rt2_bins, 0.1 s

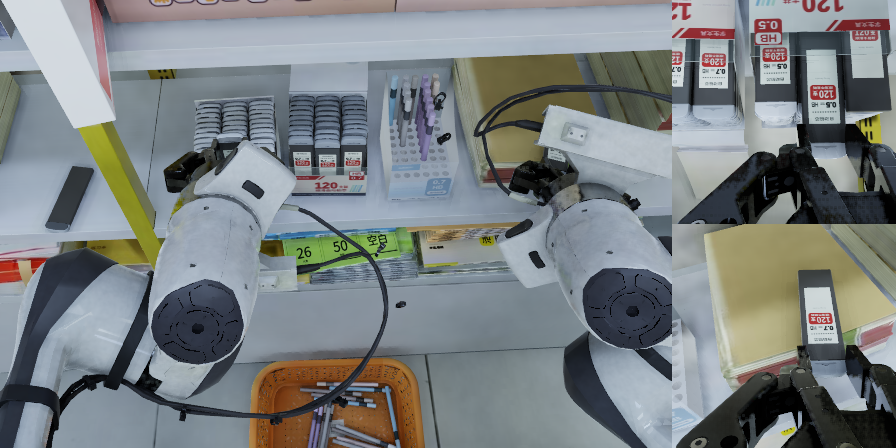R 441 -279 102, 80 -22 -56, -31 -95 -6, 32. L 474 138 135, 88 4 -47, -4 100 1, 32. Camera -3 33 718, 52 -3 -85, -6 -100 0

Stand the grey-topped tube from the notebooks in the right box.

0 127 134 130 137 126 119 255 129 128 127 128 129 128 255
